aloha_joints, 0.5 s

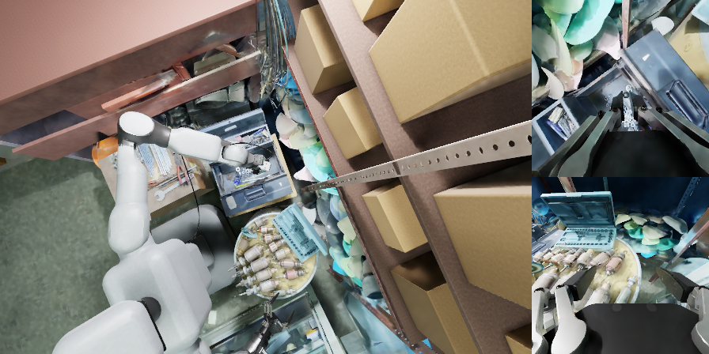R joints -115 79 72 134 20 -30 -40, 300 -323 133, 79 22 -58, 25 -97 -3, 100. L joints -11 -23 69 -101 -75 41 2, 486 259 33, 31 -24 -92, -62 -79 0, 11. Camera 427 138 1230, 3 7 -100, 90 -44 0
[-0.183, -0.400, 1.197, -1.766, -1.313, 0.720, 0.043, 0.11, -2.008, 1.372, 1.264, 2.346, 0.351, -0.527, -0.701, 1.00]

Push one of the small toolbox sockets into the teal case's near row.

[-0.777, -0.727, 1.719, -1.930, -1.520, 0.719, 0.046, 0.03, -2.008, 1.372, 1.264, 2.346, 0.351, -0.527, -0.701, 1.00]
